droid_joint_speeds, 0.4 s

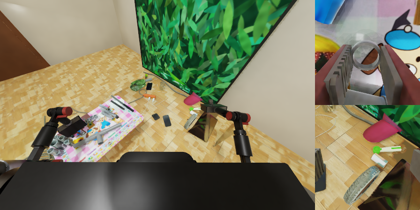R joints 113 -77 -86 -80 15 55 -7, 617 -405 159, 76 -2 -64, -1 -100 2, 70. L joints -99 -69 87 -81 -20 92 -42, 419 591 38, 0 0 -100, 74 -67 0, 22. Torso joints 248. Base. Camera 108 0 811, 61 -1 -79, 0 -100 1

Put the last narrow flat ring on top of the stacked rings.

[0.00, 0.00, 0.00, 0.00, 0.00, 0.00, 0.00, 0.00, -0.08, 0.07, -0.07, -0.40, -0.07, 0.45, -0.07, 0.78, 0.000, 0.000, 0.000, 0.000]
